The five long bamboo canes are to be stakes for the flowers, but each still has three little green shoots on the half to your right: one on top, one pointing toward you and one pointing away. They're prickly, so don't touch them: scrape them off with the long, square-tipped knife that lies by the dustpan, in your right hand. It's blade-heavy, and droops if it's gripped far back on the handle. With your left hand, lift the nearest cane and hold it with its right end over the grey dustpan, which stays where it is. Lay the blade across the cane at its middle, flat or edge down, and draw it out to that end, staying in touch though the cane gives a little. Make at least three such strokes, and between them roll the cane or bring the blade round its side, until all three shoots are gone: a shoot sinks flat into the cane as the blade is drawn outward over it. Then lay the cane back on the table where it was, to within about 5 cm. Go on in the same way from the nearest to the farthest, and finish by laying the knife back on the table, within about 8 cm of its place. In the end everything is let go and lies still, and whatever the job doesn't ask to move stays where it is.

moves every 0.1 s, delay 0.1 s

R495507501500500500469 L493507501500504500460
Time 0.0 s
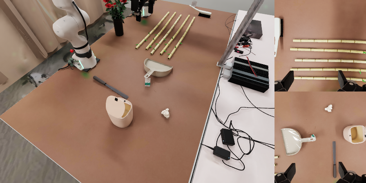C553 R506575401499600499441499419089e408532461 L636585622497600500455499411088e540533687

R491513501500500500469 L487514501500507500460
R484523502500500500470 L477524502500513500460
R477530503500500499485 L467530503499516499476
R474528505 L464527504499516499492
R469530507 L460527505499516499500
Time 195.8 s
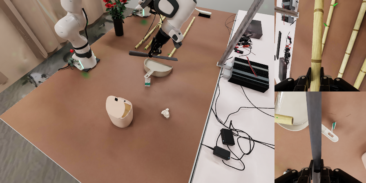C553 R515640422455589504510509401017e438547454 L549639561568570477431571513020e519532679

hold
hold
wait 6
L500500501501501503490
L501501501503503507490
L502501502506505513490
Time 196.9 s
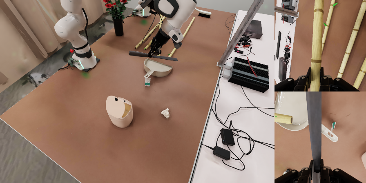C553 R515640422455589504510510401017e438547454 L549640562567571477430570513020e519532679

L505501503509508518490
L509499503510509520490
L510499503510510521490
L509500502510510522490
L507501501509511522490
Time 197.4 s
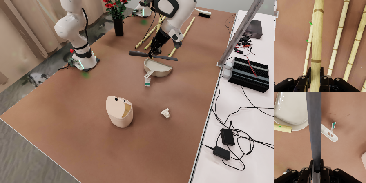C553 R515639422456590504510509401017e438547454 L550640564543588483416547527020e520531683

L506501499509511522490
L507500497509511522490
L514501500509511522490
L520502505511510522490
L530505510509509519490
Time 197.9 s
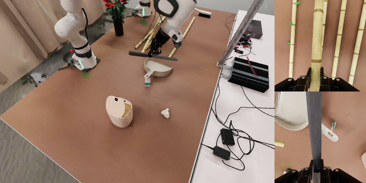C553 R515640422455589504510510401017e438547454 L552640568515598490410518541020e522531684

L537508512508507516490
L541511513506506513490
L530511507505505510490
L530510508503504507490
L531510509502504506490
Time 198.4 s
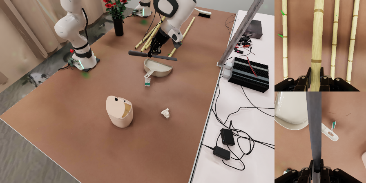C553 R515640422455589504510510401017e438546454 L566642576501600496411503546020e525531684

L536509514502503505490
L530509512502503504490
L532510514501502504490
L533511516501502504490
L537512519501503503490
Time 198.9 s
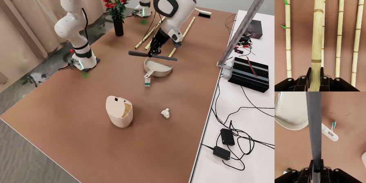C553 R515640422455589504510510401017e438546454 L577643582499600497411501546020e528532684

L531511515501503503490
L533511516500502503490
L534511516500502503490
L539512519500502502490
L532511514500502502490
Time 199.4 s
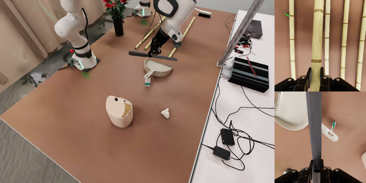C553 R515640422456590504510509401017e438546454 L590644591499600498411500546020e530532685

L534513514499502502490
L536515515499503502490
L541518517499503502490
L534516513499502502490
L529527509
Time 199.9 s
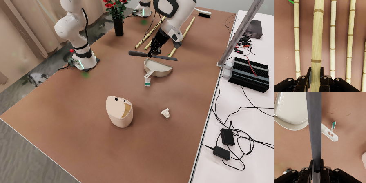C553 R515640422456590504510509401017e438546454 L602647600498600498411499547020e532532685

L524537505
L519541502500503502490
L515548501500503502490
L512552499
L509545498
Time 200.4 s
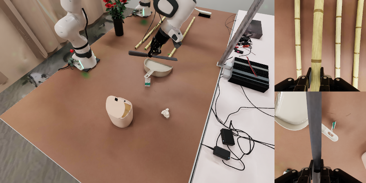C553 R515640422456590504510509401017e438546454 L607658602498600498412499547020e538534682

L508547499
L509549501
L510553502
L510557504
L510559504
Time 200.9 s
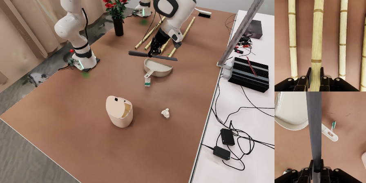C553 R515640422456590504510509401017e438546454 L607674603497600497412499547020e544538675

L510559504
L510554503
L509549503
L509540502
L509534501
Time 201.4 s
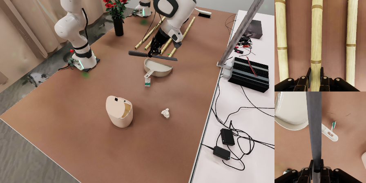C553 R515640422456590504510509401017e438546454 L608690604497600497412498547020e552543669

L509524501
L509517500
L510512500
L510510500
L510510500501502500528
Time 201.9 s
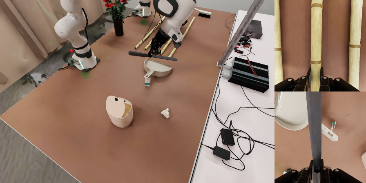C553 R515640422456590504510509401017e438546454 L607693604497600497411498547020e554545667

L509511500501502500528
L508510500501502500528
L505509500501502500519
L502506499501501500507
L500503499
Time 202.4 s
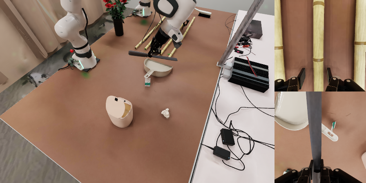C553 R515640422456590504510509401017e438546454 L610696604496600498412498548048e556546666

hold
L499498500
L499498501
L499498501
L499498501
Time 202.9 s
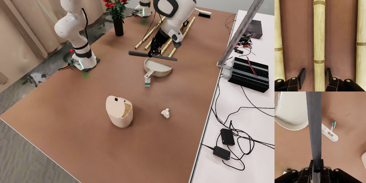C553 R515640422456590504510509401017e438546454 L610696604496600498412498548048e556547666

L499498501
L499485502
L499472502
L507460492
L514453484501499499500
L520463478
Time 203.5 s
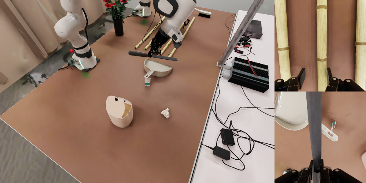C553 R515640422456590504510509401017e438546454 L613689601498600497413499549048e554545667

L520478476502498499500
L517493479503497500500
L514502482503497500500
L512507484503497501500
L509508488502497501500
